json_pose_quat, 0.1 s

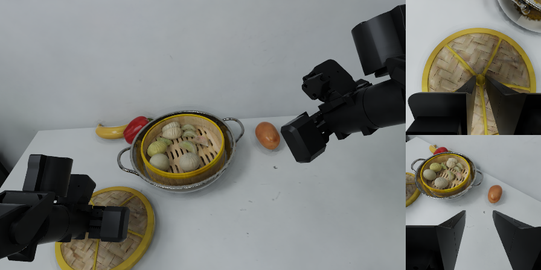R 367 -165 221, 56 38 -74, 55 -83 0, 40. L 297 258 56, 47 -6 -88, -13 -99 0, 11. Camera 35 3 549, 71 3 -70, -3 -100 -8
{"right": {"position": [0.367, -0.165, 0.221], "rotation": [0.106, -0.892, -0.270, -0.347], "gripper": 0.040}, "left": {"position": [0.297, 0.258, 0.056], "rotation": [0.015, 0.968, -0.061, 0.245], "gripper": 0.011}}

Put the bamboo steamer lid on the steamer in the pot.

{"right": {"position": [0.367, -0.166, 0.221], "rotation": [0.106, -0.892, -0.269, -0.346]}, "left": {"position": [0.296, 0.259, 0.060], "rotation": [0.015, 0.968, -0.061, 0.243], "gripper": 0.000}}
